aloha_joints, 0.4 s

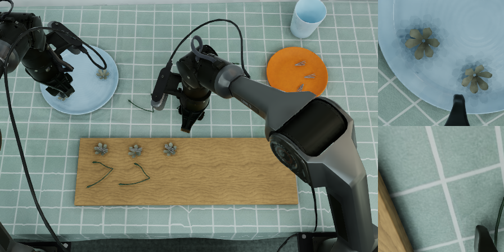R joints 40 128 -90 2 55 -39, 329 -24 16, 2 6 -100, 95 -31 0, 20. L joints -3 115 -79 1 60 38, 378 272 69, 0 0 -100, -69 -72 0, 43. Camera -2 10 847, 34 -3 -94, -3 -100 2
[-0.050, 1.999, -1.381, 0.009, 1.052, 0.655, 0.43, 0.703, 2.231, -1.566, 0.030, 0.963, -0.676, 0.20]

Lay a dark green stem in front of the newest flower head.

[-0.050, 1.999, -1.381, 0.009, 1.052, 0.655, 0.43, 0.707, 2.235, -1.546, 0.032, 0.925, -0.673, 0.22]
